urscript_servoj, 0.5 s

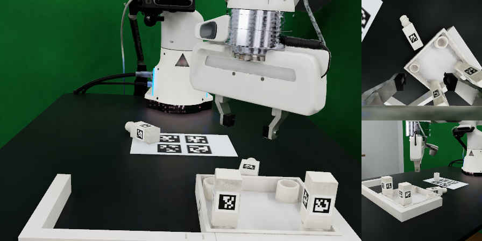R joints 27 21 -21 -129 14 150 87, 538 47 124, 0 0 -100, 73 68 0, 58. Camera 1087 -109 289, -95 10 -28, 9 99 5
servoj([0.4696, 0.3696, -0.3664, -2.2541, 0.2357, 2.6180, 1.5173])
rq_move(70)

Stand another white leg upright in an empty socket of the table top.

servoj([0.4496, 0.3511, -0.2996, -2.3687, 0.2225, 2.7287, 1.3275])
rq_move(67)
